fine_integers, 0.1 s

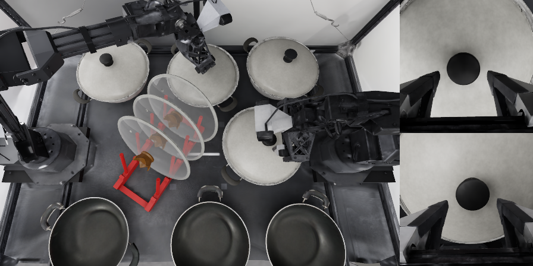R 23 -211 152, 1 15 -99, 100 0 1, 56. L 275 -9 147, 16 -26 -95, -84 -54 0, 56. Camera -124 -4 691, 28 0 -96, 0 -100 0
2333,-21125,15165,-21514,-21481,-1769,5570,27500,-907,14692,25993,-14189,4096,5579

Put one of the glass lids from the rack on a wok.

691,-21338,18337,-20752,-21924,-1842,5670,25293,794,21112,25832,-14282,4692,5680
